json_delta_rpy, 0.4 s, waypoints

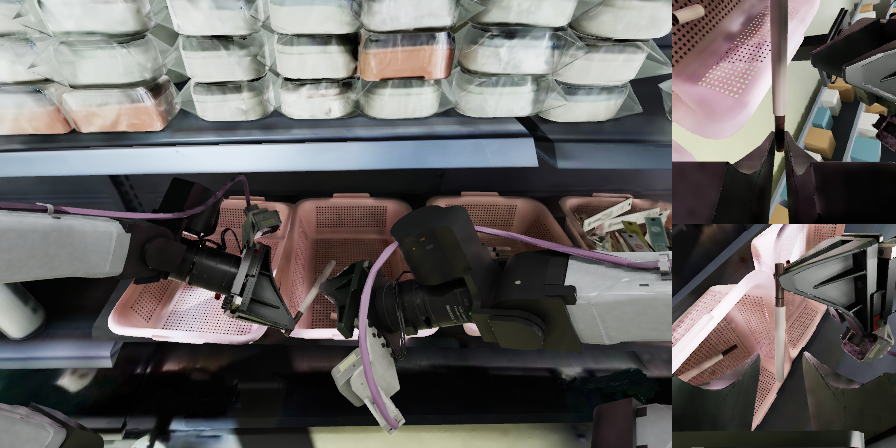R 195 8 144, 20 81 -55, 12 53 84, 38. L 183 76 114, -3 -88 -47, -40 -42 82, 8. Camera -94 5 532, 76 0 -65, -1 -100 -1

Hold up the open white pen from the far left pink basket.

{"right": {"position": {"x": -0.8, "y": 3.0, "z": 1.9}, "rotation": {"roll": 0.2, "pitch": 0.6, "yaw": 0.7}, "grip": 0.44}, "left": {"position": {"x": -1.9, "y": -2.8, "z": 8.9}, "rotation": {"roll": -1.2, "pitch": -0.4, "yaw": -0.6}, "grip": 0.00}}
